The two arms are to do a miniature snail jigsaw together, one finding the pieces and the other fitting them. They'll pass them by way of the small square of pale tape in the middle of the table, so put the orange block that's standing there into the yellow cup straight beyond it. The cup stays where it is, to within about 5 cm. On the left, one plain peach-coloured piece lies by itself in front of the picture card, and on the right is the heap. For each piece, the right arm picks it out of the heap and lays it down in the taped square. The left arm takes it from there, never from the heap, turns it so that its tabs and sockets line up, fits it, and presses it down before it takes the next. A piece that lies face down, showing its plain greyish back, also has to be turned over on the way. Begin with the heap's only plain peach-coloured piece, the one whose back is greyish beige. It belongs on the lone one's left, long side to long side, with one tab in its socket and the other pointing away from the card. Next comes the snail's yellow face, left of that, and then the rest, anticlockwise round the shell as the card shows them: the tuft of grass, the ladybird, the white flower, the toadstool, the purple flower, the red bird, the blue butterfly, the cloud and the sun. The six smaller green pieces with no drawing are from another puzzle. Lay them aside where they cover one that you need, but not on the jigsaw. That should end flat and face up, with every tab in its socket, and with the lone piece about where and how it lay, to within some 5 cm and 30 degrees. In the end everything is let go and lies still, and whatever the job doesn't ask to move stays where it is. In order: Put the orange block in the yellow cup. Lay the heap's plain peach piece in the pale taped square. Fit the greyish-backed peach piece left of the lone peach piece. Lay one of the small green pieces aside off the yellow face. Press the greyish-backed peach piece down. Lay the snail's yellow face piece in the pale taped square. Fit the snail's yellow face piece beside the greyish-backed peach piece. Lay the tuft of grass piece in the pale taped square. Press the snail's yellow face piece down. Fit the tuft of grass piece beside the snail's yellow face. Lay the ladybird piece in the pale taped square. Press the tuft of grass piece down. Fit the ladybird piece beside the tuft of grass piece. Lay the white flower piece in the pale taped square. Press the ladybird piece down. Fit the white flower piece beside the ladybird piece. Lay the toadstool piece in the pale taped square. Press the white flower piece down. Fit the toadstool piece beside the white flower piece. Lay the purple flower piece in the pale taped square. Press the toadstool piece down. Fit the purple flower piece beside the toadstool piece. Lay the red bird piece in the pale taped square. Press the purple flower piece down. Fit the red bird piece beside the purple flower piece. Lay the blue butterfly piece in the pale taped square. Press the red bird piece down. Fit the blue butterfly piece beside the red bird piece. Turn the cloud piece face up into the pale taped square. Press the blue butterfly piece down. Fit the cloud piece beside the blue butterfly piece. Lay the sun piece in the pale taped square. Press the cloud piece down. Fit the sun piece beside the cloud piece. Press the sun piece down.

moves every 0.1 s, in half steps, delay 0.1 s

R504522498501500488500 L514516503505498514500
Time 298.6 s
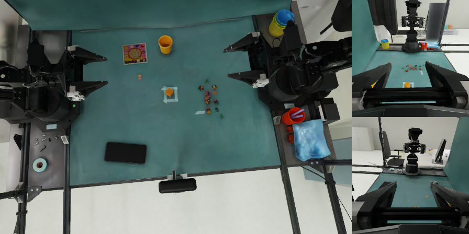C577 R539640319401500490490495599066 L455641316599504509510498400067

R506548496502498476500 L526532504510498529500
R510566495503498466500 L538540505513500537500
R512574497503498460500 L542538503511502539500
R514578497503498458500 L544538505511502539500
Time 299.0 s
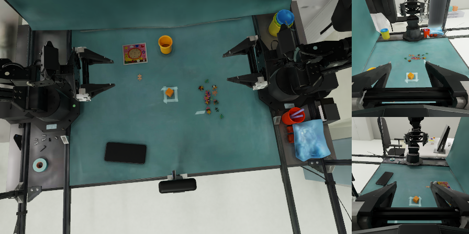C577 R540648319402515489488496599066 L459648316597522510508507401067

R512578495501498456500 L542536507513502539500
R512578495503498456500 L541534509515504539500
R512576495503496458500 L543534509515506539500
R510570495505496460500 L544536507515508539500
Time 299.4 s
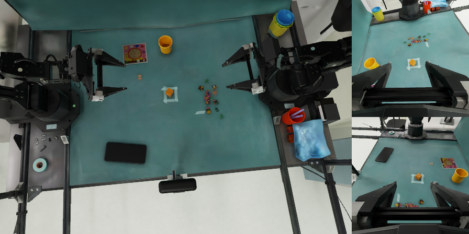C577 R543663318410542489487498599066 L465658317588546509502516401067

R510568495503498460500 L544534505511510539500
R508568497503500460500 L544532505509510537500
R506564496505498460500 L546532507509512537500
R506564494505498460500 L545532509507512539500
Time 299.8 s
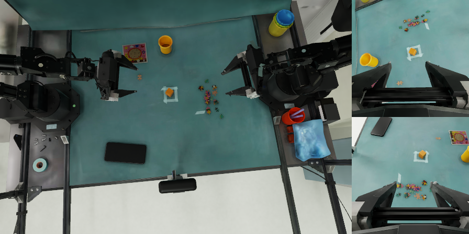C577 R546678318424564489485499599066 L472667318573567508489524403067

R506562494505498462500 L543532509507512537500
R508564495505498462500 L541532509505512537500
R506564496505498462500 L543530511505512537500
R506562496505498462500 L543530513503512538500
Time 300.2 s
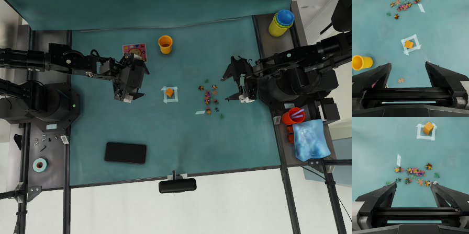C577 R549691317444582491484500599066 L479676318554584506473524407067

R506562494505498464500 L543530513503512536500
R502548494504498472500 L545528513501514536500
R500538494504498478500 L543528513501514536500
R496516498503500488500 L543528515499514536500
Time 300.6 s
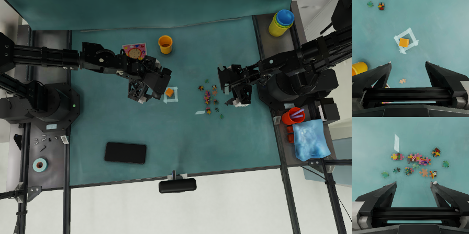C577 R552704316465593493483501599066 L487686319527596503455515412067

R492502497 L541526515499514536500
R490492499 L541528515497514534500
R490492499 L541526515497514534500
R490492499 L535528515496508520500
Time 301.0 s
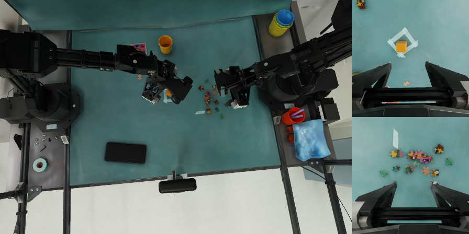C577 R552705316468594494483501599066 L492695319505600501444503417067

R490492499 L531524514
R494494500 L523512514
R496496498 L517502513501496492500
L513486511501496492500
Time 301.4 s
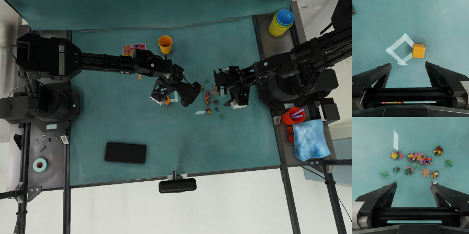C577 R551705316467594494483501599066 L496703320497600500441498419067

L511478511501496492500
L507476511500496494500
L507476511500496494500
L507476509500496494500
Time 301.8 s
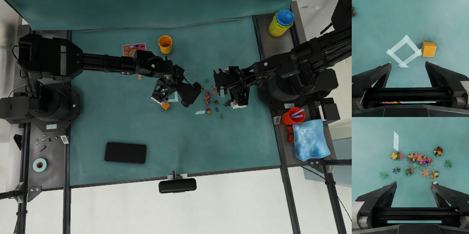C577 R551704316467594494483500599066 L496704320497600500441498419067

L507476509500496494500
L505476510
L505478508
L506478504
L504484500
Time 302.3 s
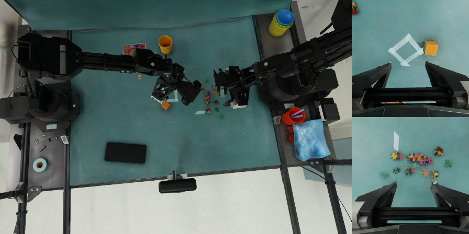C577 R551704316467594494483501599066 L496703321498600500442499418067

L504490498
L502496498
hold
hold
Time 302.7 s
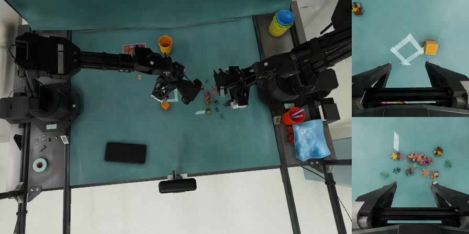C577 R551704316466594494483501599066 L497701322500600500443500418067

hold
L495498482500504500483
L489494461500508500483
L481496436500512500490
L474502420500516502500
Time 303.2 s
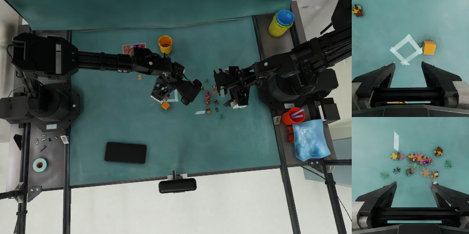C577 R551704316466594494483501599066 L497700319501600500442500419051

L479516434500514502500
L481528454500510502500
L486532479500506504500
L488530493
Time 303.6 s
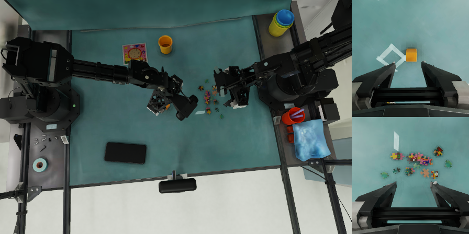C577 R551704316466594494483501599066 L495701309501600500436501423051

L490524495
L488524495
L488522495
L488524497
